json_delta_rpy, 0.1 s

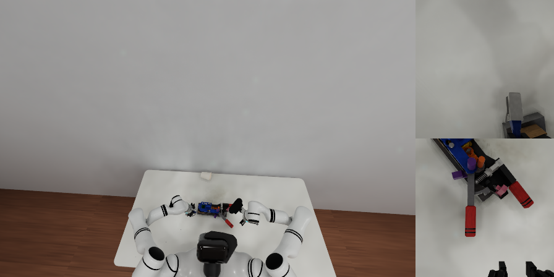R 274 -197 183, 17 -4 -98, 73 -67 16, 30. L 340 141 90, 12 -24 -96, 95 -27 19, 11. Camera -51 22 1338, 66 3 -75, 4 -100 0

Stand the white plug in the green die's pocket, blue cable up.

{"left": {"position": {"x": -4.5, "y": -6.4, "z": 2.7}, "rotation": {"roll": -3.8, "pitch": 0.7, "yaw": 1.0}, "grip": 0.00}}
